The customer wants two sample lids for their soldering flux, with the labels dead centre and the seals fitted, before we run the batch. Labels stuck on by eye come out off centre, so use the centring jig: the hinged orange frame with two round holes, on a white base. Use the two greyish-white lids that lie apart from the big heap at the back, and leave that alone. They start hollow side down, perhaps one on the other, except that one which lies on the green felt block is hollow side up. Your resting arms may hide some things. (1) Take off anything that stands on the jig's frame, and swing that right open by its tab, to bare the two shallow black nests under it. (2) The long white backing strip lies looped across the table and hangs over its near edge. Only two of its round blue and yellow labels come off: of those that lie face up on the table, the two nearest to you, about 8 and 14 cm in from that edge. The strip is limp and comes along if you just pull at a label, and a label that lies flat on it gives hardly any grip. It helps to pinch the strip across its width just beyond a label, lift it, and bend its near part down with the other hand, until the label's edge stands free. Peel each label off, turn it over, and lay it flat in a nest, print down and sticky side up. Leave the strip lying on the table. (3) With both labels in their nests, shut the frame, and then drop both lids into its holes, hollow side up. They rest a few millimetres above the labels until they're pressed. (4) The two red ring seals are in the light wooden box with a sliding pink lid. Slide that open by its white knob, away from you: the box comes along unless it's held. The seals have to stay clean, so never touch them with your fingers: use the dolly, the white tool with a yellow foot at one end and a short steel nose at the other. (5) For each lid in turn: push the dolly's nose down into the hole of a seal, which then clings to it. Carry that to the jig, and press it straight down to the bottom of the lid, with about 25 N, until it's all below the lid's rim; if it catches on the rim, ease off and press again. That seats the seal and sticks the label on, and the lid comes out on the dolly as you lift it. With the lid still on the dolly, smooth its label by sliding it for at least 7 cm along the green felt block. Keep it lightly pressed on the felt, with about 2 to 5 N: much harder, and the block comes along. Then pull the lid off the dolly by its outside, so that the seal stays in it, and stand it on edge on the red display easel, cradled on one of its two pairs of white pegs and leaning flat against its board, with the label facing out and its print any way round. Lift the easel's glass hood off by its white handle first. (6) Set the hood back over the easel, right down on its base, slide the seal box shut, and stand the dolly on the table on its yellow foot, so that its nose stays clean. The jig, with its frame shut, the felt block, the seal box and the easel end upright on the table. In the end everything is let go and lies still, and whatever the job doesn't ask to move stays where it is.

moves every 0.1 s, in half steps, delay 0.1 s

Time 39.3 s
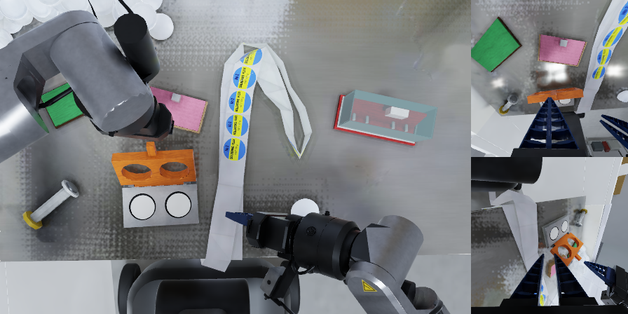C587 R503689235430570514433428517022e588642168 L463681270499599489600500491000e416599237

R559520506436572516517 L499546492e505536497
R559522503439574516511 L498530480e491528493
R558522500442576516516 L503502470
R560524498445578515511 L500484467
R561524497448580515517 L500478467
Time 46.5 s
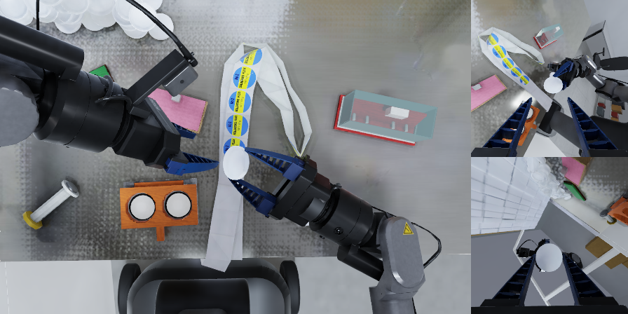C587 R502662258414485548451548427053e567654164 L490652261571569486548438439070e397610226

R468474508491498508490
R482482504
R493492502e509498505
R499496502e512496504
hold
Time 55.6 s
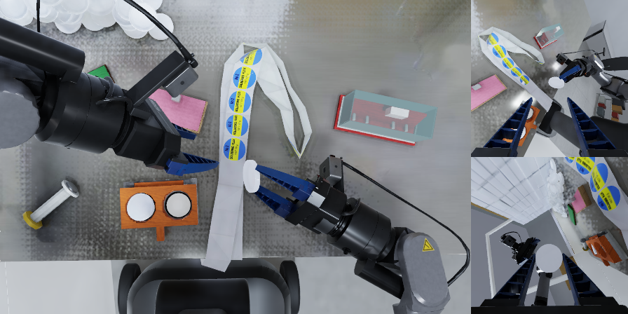C587 R507667253413496549471584455053e575649158 L490652261571569486548438439068e398611226

R460472532434492558490
R459480529441490546490
R464478520467494525490
R467474510491498508490
R480480502
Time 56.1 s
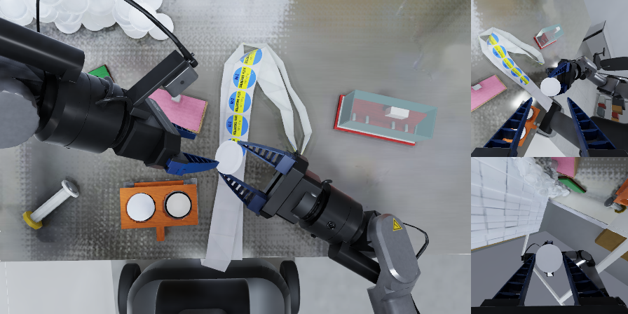C587 R498661260415484550448538423053e572652165 L490652261571569486548438439068e398611226

R493492499
R497498500
hold
L508508496
L518516494
L528526487
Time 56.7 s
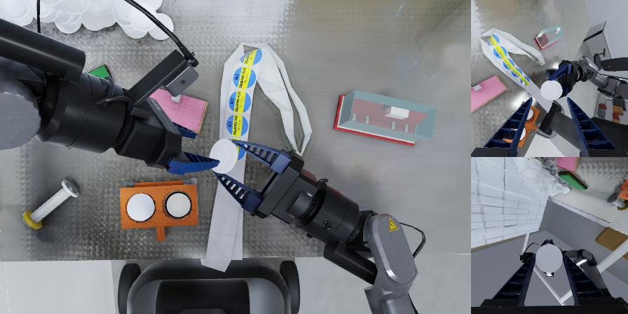C587 R497659260415483550448537423053e572652165 L491652261571569487549438438069e398611226

L533532488
L526526490
L517518491
L508510496
L505506497
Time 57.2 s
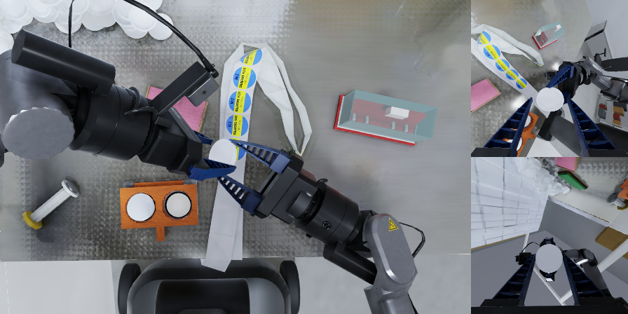C587 R496659260415483549448537423053e572652165 L497658259571569487549438438069e401615226

L504504498498502499460
L501504498498502499460
L500502497500500500460
L500502497499500502460
L500502497499500502460
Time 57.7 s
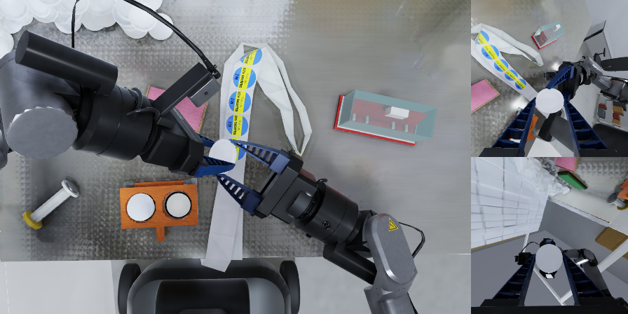C587 R496659260415483549448537423053e572652166 L498659259572568487548438438053e401615226

L500502497500500500460
hold
hold
hold
hold
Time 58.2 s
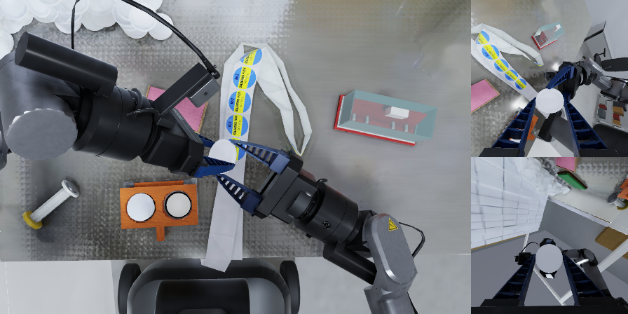C587 R496659260415483549448537423053e572652166 L497659259572568487548438438053e401615226

R502500501500500500514
R500500500500500500513
R500500500500500500511
hold
hold
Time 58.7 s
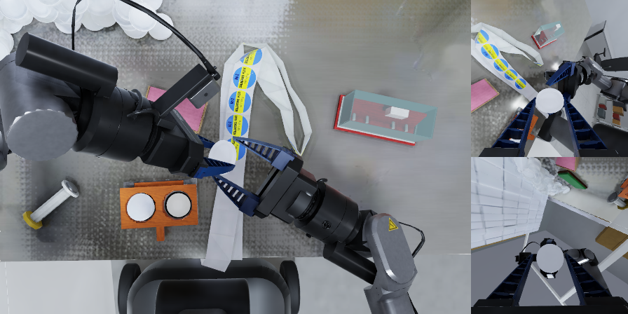C587 R496659260415483549448537423064e572652166 L497659259572568487548438438053e401615226

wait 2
R518514494 L488490503499500502490
R534526489 L476480504499502504490
R535536494511496483500 L471496498497500520490
R524534501525492469500 L473518486496500535490
R507526513548486449485 L468562460500506561490
R494526518566482435485 L462596442506510583490
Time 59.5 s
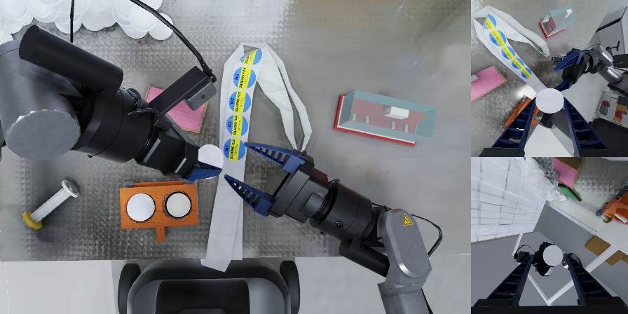C587 R502666258410491543460556427061e575650169 L491662256556581484560447440053e403610229

R488522521575476434481 L458608434518520575490
R487524520575474437488 L451608439526528561490e557520514
R488524519577470441483 L449600442524532541490e527538498
R488524519577468444488 L459586445518536522490
R490526520579466448483 L466560463513524510490
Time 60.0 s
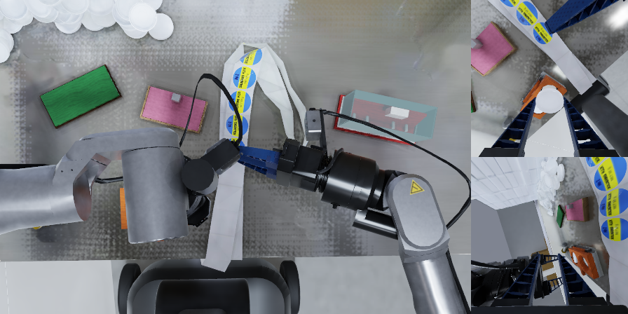C587 R499674263406522527518597482032e581646183 L479688242504600496563495422053e415610234

R489526517582464450488e493494538 L480538474506516502490
R491526518580460453484e488496534 L490516490503508500490
R488522519580458456489 L497504495
R488524521581456459486
R489526517581454462491
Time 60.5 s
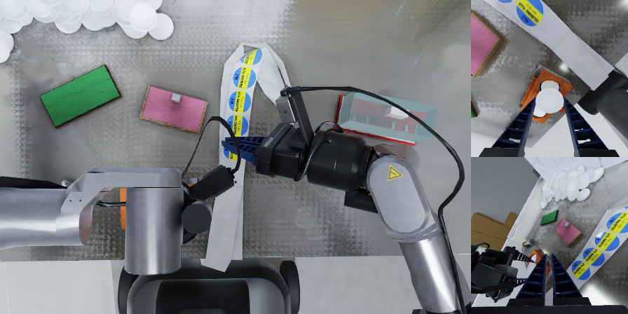C587 R497682268414546521548563561004e580644192 L475695237500600500554500416053e413613233

R492524517576456468500
R493522512571458472500
R495518509549470480500
R496510505528482487500
R499506504515492494500
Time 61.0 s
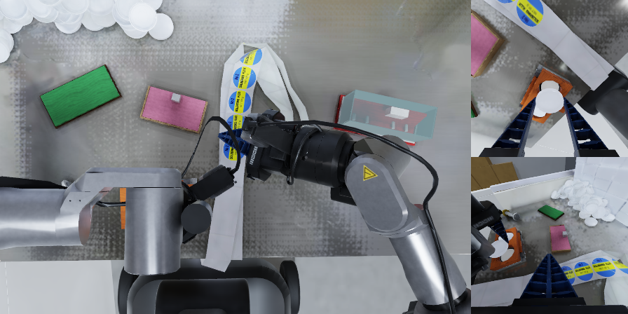C587 R496687271419554521529506595000e579643196 L475695237501600500554500416053e413613233

hold
hold
hold
hold
R485514503497500500500 L502516501
R468526508 L502534501
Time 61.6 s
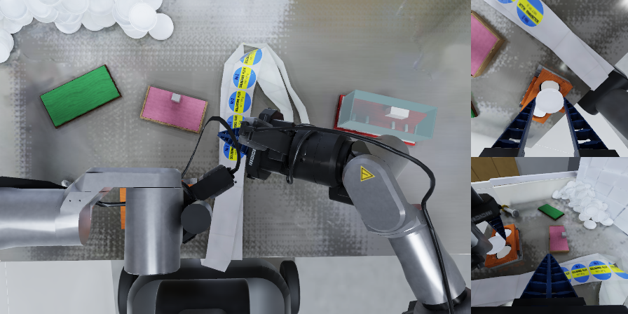C587 R495688271420555522526500596000e578644196 L475695238501600501554500416053e413614232

R444542517 L498536499
R430556521500498500500 L498530496
R440544514 L500518497
R460528512501498498500 L500510497
R483512509 L500504500499500502514
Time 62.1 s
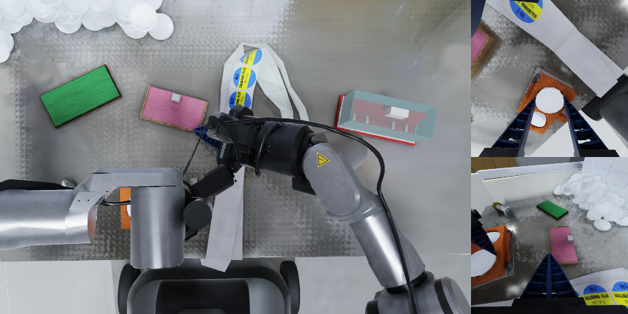C587 R483699275419555521525501597000e568647201 L476701238501600501555500416053e414617232

R493502502 L498502499499500502511
L498500499500500500509
hold
hold
hold
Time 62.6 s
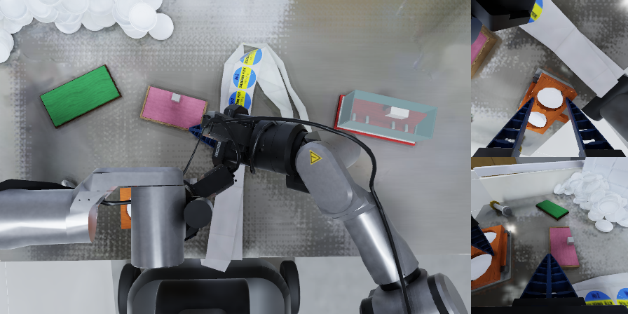C587 R481700275420556521525500597000e566647202 L475701238501600501555500416063e414617232

L500480500
L499460504501498498500
L495430545521490483492
L488412580538480471492
L485436616543466471486
L488468633541454471490
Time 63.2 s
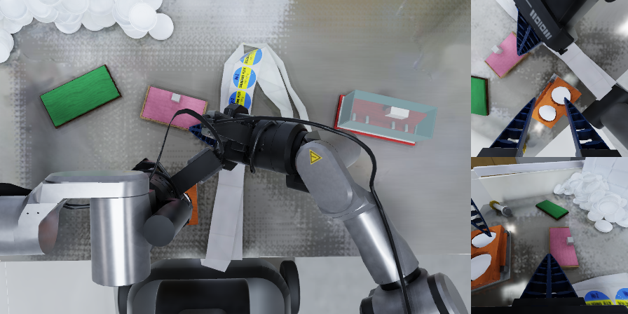C587 R481700275420556521525500597000e566647202 L474687250513597519564507424054e404611229

L485508636534448473486
L485536636530446475490
L493554616526450477492
L502558601523454477500
L507544566515470481500
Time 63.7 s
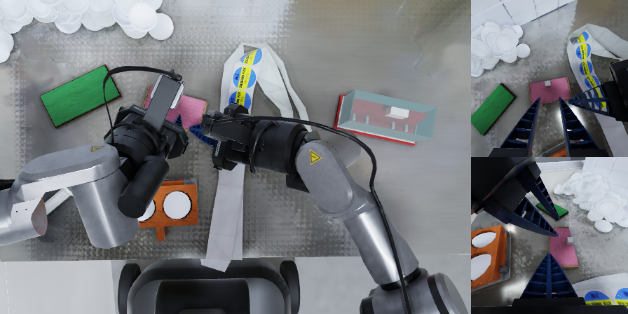C587 R481700275420556521525500597000e566647202 L472691284517581555593505463036e400619224

L508528539510482487500
L505512519505490494500
L502506504
hold
hold
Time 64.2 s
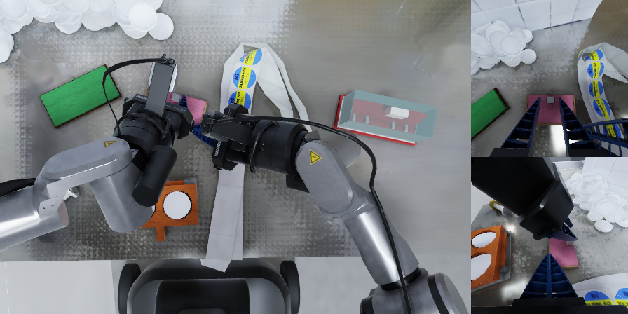C587 R481700275420556521525500597000e566647202 L473696292517576562597500475035e404626222

hold
R497514500 L500524500
R494528501 L503544500
R493534499 L504550498
R493532499 L503540502
R500526497 L500524503500502500495
R504518495497502500500 L501512498500502500495
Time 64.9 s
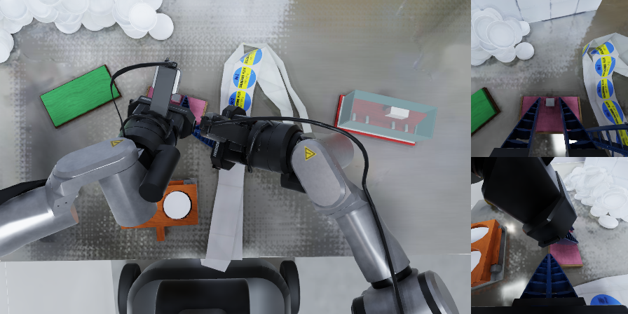C587 R481706276420556521525499597000e563648203 L474704293517576563597500475035e407630221

R504512495 L500504497502500501467
R504512495 L498502499499500502470
R505512494 L501502498499500502484
R505512494 L501502498500500500485
R505512494 L502502497500500500485
